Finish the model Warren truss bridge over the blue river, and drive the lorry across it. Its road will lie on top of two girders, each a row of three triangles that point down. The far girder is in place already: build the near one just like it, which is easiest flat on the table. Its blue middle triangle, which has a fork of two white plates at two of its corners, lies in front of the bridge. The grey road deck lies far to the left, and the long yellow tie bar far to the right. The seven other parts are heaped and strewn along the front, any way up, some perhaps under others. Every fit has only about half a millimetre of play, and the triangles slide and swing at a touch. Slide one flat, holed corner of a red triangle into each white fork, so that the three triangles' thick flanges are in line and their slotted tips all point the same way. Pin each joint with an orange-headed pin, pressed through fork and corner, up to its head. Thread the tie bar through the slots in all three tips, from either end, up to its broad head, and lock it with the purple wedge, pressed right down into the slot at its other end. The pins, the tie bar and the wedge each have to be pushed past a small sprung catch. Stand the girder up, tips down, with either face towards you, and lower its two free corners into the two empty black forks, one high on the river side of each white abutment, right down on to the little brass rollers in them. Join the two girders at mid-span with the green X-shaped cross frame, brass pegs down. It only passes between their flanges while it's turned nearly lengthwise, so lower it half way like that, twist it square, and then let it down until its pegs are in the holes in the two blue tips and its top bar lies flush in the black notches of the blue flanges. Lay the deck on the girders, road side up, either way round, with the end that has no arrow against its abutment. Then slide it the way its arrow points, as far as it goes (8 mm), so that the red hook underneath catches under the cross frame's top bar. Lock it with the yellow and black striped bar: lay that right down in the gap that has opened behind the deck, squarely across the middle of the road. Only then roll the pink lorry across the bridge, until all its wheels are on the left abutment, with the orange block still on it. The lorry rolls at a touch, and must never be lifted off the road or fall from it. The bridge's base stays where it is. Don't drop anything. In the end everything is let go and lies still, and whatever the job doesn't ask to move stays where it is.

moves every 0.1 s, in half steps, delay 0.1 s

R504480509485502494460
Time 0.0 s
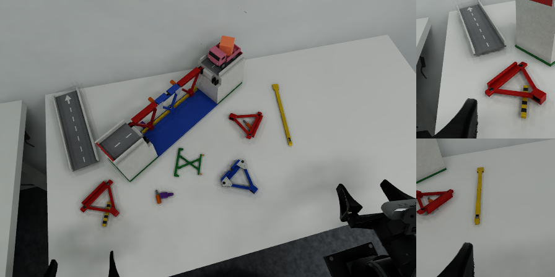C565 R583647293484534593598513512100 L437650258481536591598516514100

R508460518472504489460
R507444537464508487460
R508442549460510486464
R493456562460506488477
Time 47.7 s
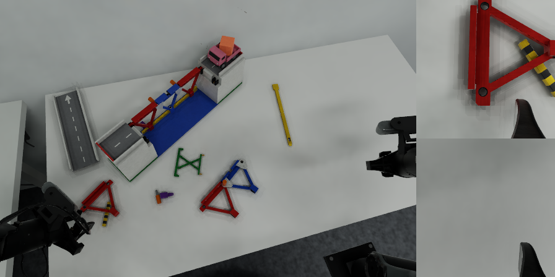C565 R605656309511593534599488501030 L426672279534588534577495437038

R489488495513522514500
R489490495513520514500
R489490495513520514500
R492490498512516511500
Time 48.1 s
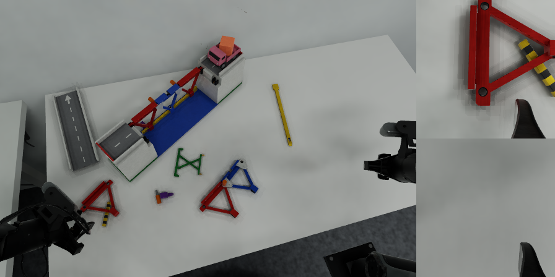C565 R602656307508592538599496489030 L426672279534588534577495437038

R498490501509512506500
R503488503508506502500
R505488503506504501500
R505488503506504499500
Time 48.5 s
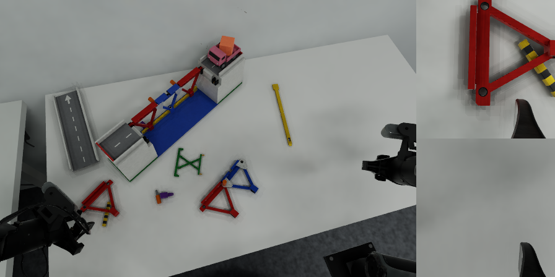C565 R601656307506592539599500485030 L426672279534588534577495437038

R505488503506502499500
R503492503
R503494503
hold
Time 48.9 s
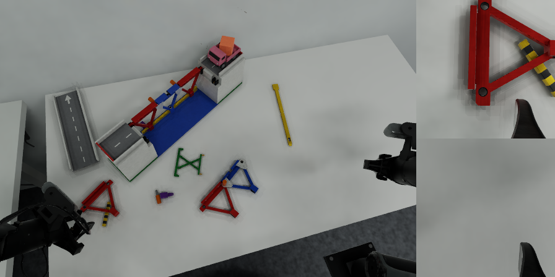C565 R602655307507591541599500483030 L426672279534588534577495437038

hold
hold
hold
L500506527501500502500
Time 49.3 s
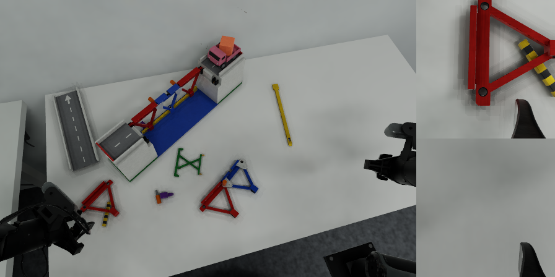C565 R602655307507591541599500483030 L426672279534588534577495437038

L499512555503502503500
L495516577505500503500
L493516581505498503500
L494512558505496503500
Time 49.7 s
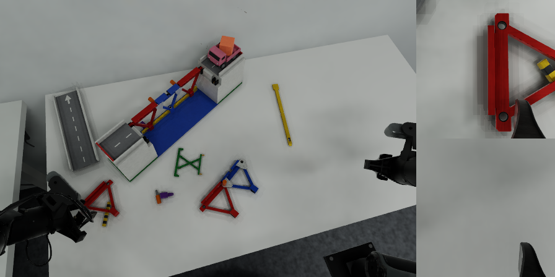C565 R602655307507591541599500483030 L426674287535587535576496435038

L495514546503496503500
L496518540
L494518540503498505500
L496522526
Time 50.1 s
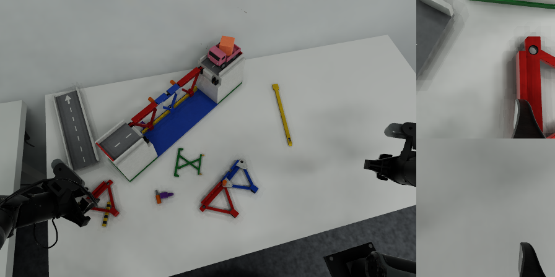C565 R602655307507591541599500483030 L425677295534587536576497435038

L497522514
L498522508
L499520504
L502516500
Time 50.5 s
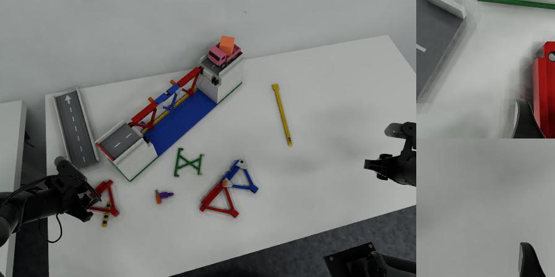C565 R602655307507591542599500483030 L425680298533586538577498436038

L502516499
L503520497
L503520497
L503516497
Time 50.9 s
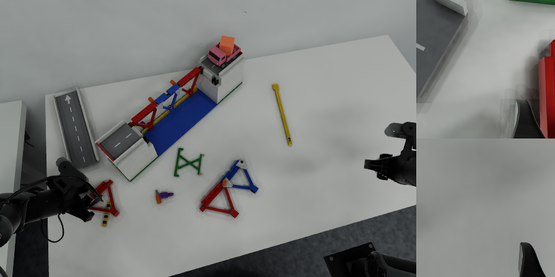C565 R602655307507591542599500483030 L424682298533586538577499436038

L503510497
L503506497
L503506497
L503506497
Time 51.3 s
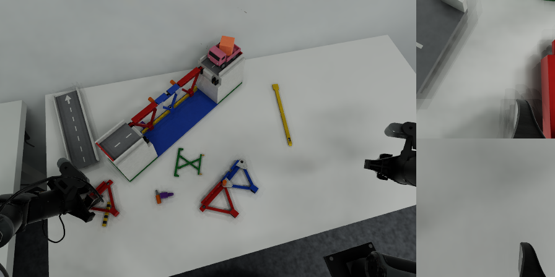C565 R602655307507591542599500483030 L424683298533586538577499436038

L503504497
hold
hold
hold
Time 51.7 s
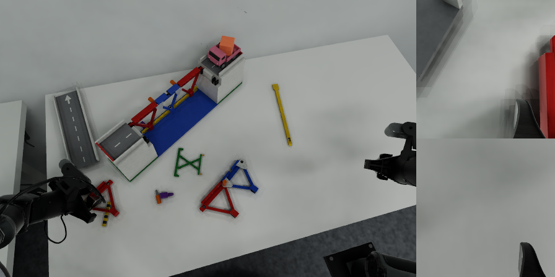C565 R602655307507591542599500483030 L425684297532587538577499436038

hold
L500500500500500500495
L500500500500500500495
L500498500500500500495
L500500500500500500495
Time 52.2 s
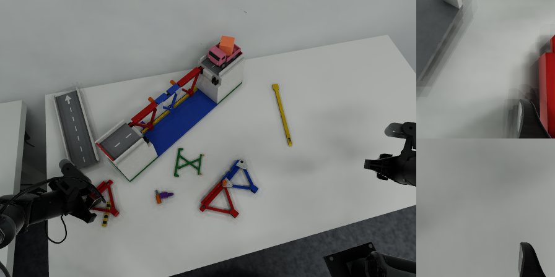C565 R602655307507591542599500483030 L425684297532587538577499436033

L500500500500500500495
L500500500500500500495
L500500500500500500495
L500500500500500500495
